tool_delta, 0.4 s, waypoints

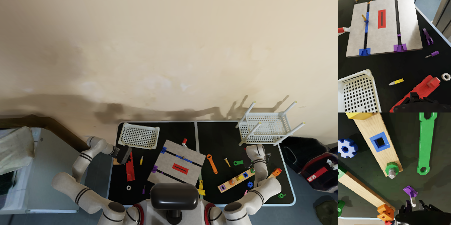R 636 1269 353, 49 87 5, -10 -1 100, 22. L -248 1176 335, 33 94 1, -44 17 -88, 0. Camera 1329, 0 87 50, 100 0 0

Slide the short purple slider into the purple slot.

R501501522500500500499 L500500500500500500500
